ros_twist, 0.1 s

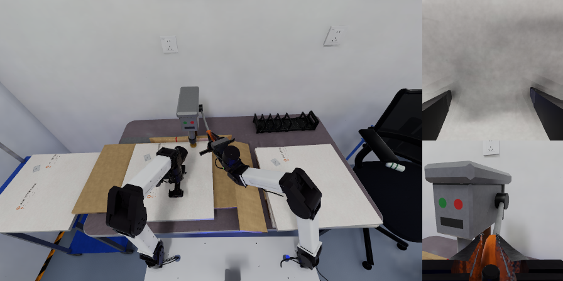R 454 78 266, 88 45 13, 46 -89 -1, 13. L 279 224 91, 0 1 -100, 100 4 0, 87. Camera -119 55 863, 67 2 -75, 0 -100 -3

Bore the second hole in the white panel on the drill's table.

right_twist: {linear: {x: 0.009, y: -0.010, z: -0.086}, angular: {x: 0.00, y: 0.00, z: 0.00}}
right_gripper: {position: 0.012}
left_twist: {linear: {x: 0.000, y: 0.000, z: 0.000}, angular: {x: 0.00, y: 0.00, z: 0.00}}
left_gripper: {position: 0.088}
